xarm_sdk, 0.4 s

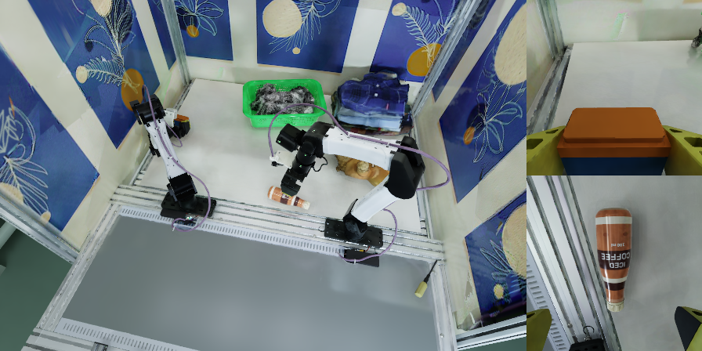R 93 -69 152, 4 19 -98, 97 -23 -1, 92. L 414 492 39, 97 -18 -18, -18 -98 4, 63. Camera -502 -85 981, 58 12 -81, 20 -98 0
right.set_servo_cartesian([92.9, -68.9, 151.9, -179.7, -11.2, 76.6])
right.set_gripper_position(839)
left.set_servo_cartesian([414.0, 492.1, 39.2, 167.9, -79.4, 1.6])
left.set_gripper_position(580)

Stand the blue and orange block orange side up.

right.set_servo_cartesian([92.9, -69.1, 151.9, -179.7, -11.2, 76.6])
right.set_gripper_position(841)
left.set_servo_cartesian([415.0, 492.6, 43.8, 172.5, -80.3, -3.2])
left.set_gripper_position(206)
